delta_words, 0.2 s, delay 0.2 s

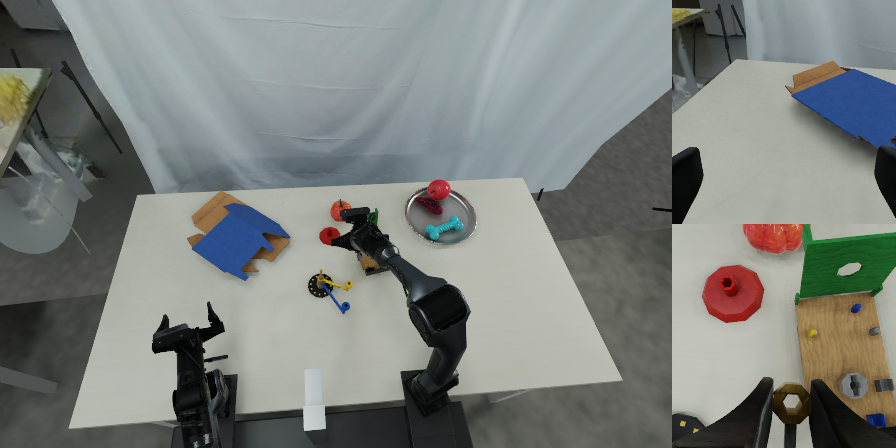R 88 914 552, -4 88 47, 99 -1 10, 20. L -353 884 310, -33 25 91, 94 2 33, 100. Camera 1054, 2 83 56, 100 -3 0

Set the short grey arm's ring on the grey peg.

R right 69 down 64 away 60 ccw 8 tipright 1 close 4 L right 0
